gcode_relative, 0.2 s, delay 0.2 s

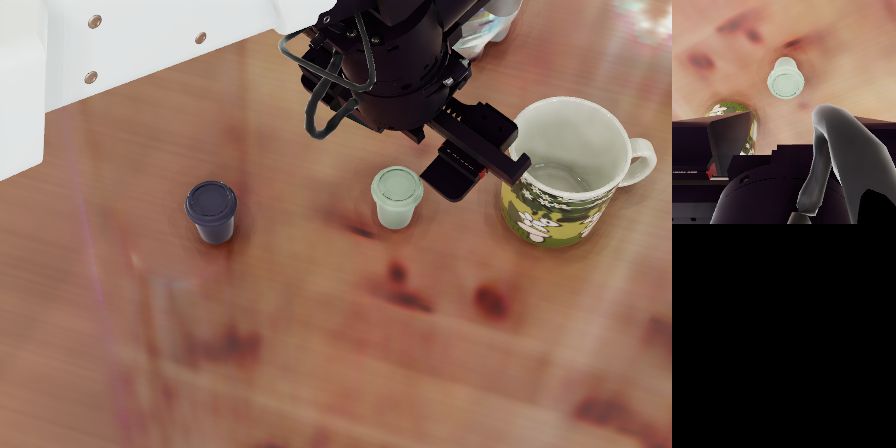R 443 -254 75, 24 -12 -96, 46 89 0, 57. Camera 67 -312 618, 49 15 -86, 29 -96 0

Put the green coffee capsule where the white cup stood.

G91 G1 X-3.3 Y3.5 Z-2.3 A0.4 B1.1 C-0.2 S58.4
